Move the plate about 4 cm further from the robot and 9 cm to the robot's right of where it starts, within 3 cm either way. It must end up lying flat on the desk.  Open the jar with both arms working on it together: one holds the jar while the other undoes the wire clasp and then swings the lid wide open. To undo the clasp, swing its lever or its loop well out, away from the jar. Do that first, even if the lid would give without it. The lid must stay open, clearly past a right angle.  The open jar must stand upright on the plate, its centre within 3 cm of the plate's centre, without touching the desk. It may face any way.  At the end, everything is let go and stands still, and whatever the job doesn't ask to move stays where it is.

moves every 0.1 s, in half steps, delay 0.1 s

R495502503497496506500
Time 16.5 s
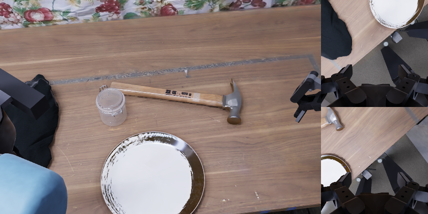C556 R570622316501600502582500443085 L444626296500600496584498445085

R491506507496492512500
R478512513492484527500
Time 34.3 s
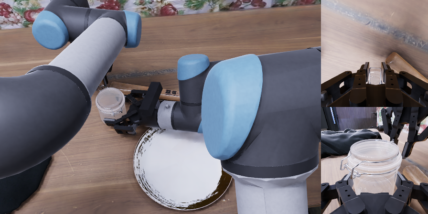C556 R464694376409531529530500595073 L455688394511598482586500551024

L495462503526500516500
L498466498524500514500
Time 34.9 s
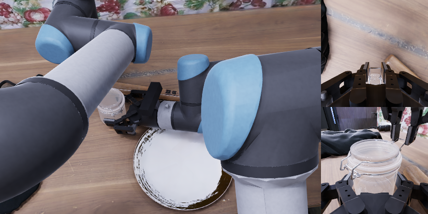C556 R464694376409531529530500595073 L454681395499600500586500551024

L503496496
hold
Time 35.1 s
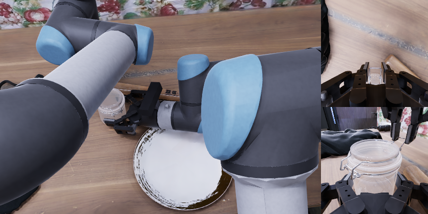C556 R464694376409531529530500595073 L454680395499600502586500551024

hold
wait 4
L500500498500500500531
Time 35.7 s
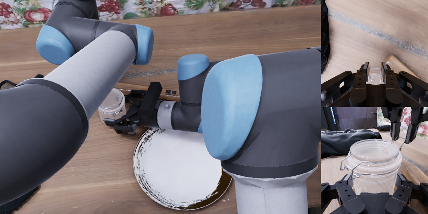C556 R464694376409531529530500595073 L454680395499600502586500551024

L500500500500500500531
L500498500500500500530
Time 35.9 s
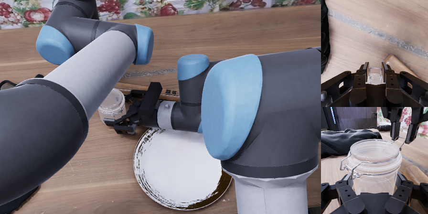C556 R464694376409531529530500595073 L454680395499600502586500551038

L500498500500500500517
L500490498500500500532
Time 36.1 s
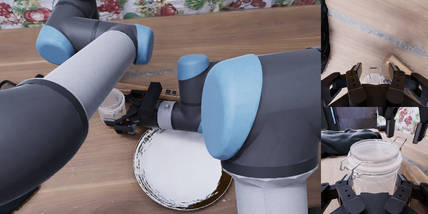C556 R464694376409531529530500595073 L454680395499600502586500551055

L501482496500500500528
L506470487498500500528
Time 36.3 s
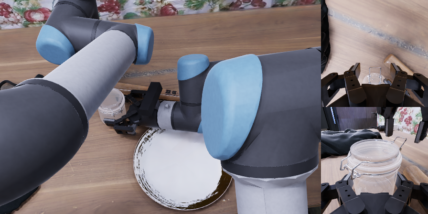C556 R464694376409531529530500595073 L454679394499600501586500551070

L513464478496498497515
L524468459491500495500
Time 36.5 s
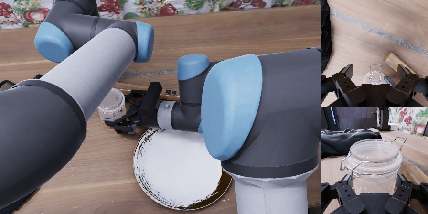C556 R464694376409531529530500595073 L455677393499600501586500551084

L530478446485500490500
L535494439481500489500
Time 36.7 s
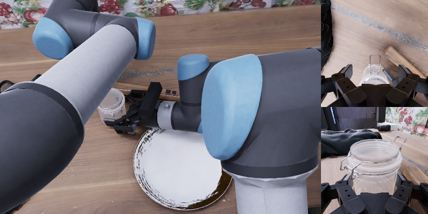C556 R464694376409531529530500595073 L458674389501600498586500551085

L535502439479500489500
L527506452483500491500
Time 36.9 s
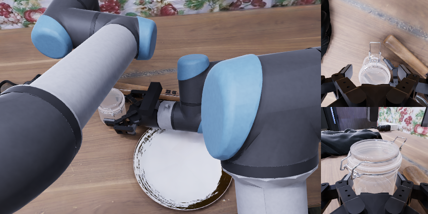C556 R464694376409531529530500595073 L461673384505600492586500551085

L517504464489500492500
L506502485
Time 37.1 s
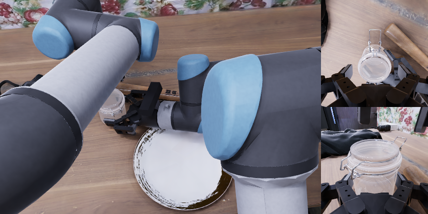C556 R464694376409531529530500595073 L464674379508599486586500551085

L501500492
hold
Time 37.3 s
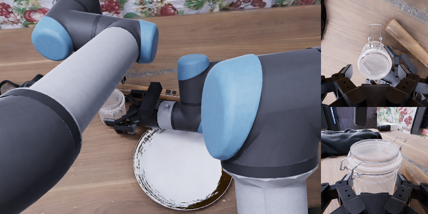C556 R464694376409531529530500595073 L464674378509598485586500551085

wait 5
L500504498
L501510496
L503516494
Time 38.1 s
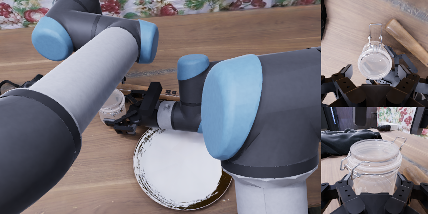C556 R464694376409531529530500595073 L464675378509598485586500551085

L503522492
L505528491
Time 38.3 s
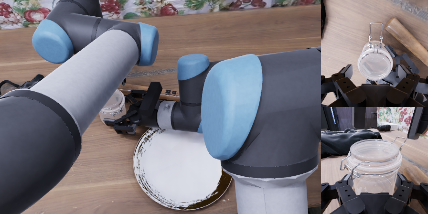C556 R464694376409531529530500595073 L464676377509598485586500551085

L506532489
L505530493
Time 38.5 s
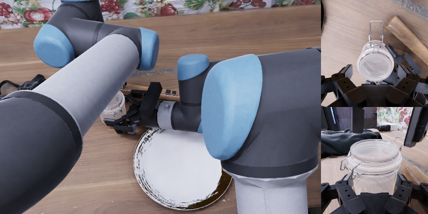C556 R464694376409531529530500595073 L465678376509599486586500551085

L503526494
L502520498
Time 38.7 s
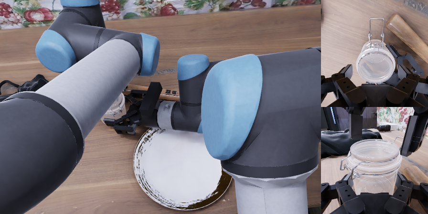C556 R464694376409531529530500595073 L465680376509599486586500551085

L502516498
L502512500
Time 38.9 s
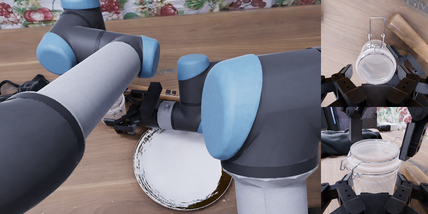C556 R464694376409531529530500595073 L465681375509599486586500551085

L502510498
L500508498
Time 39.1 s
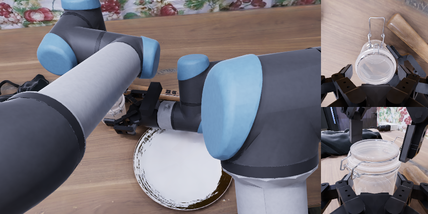C556 R464694376409531529530500595073 L465681375509599486586500551085

L500508500
L500506500
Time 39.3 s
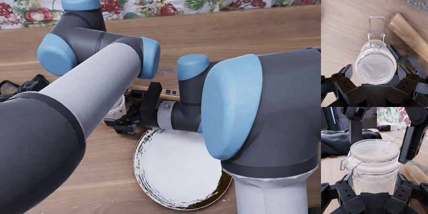C556 R464694376409531529530500595073 L465682375509599486586500551085

L500506500
hold
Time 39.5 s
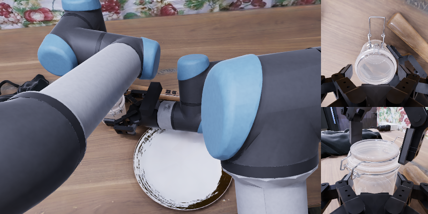C556 R464694376409531529530500595073 L465682375509599485586500551085

hold
hold
L500500502500502502489
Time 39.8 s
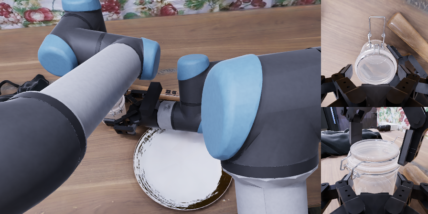C556 R464694376409531529530500595073 L465682375509598485586500551085

L500500502500502502489
L500500502500502500489
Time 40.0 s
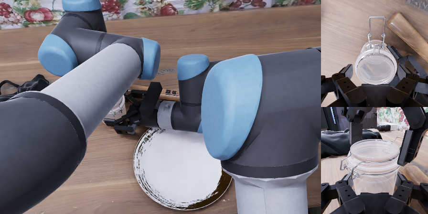C556 R464694376409531529530500595073 L465682375508599485586500551079

L500500500
hold
